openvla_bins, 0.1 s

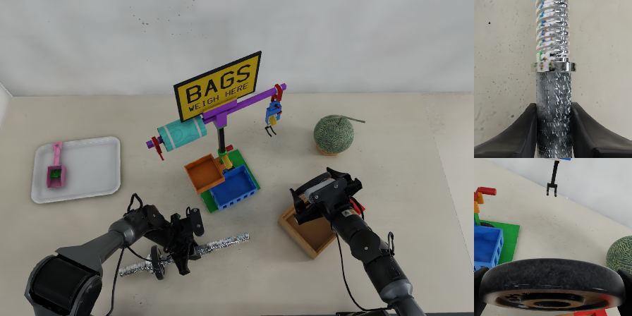R 179 61 869, -33 -50 80, 87 -49 5, 96. L -114 250 979, 43 51 75, 24 73 -64, 25. Camera 1046, 0 -43 -90

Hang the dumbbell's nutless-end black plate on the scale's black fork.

128 128 128 128 128 128 134 128 128 128 128 128 128 0
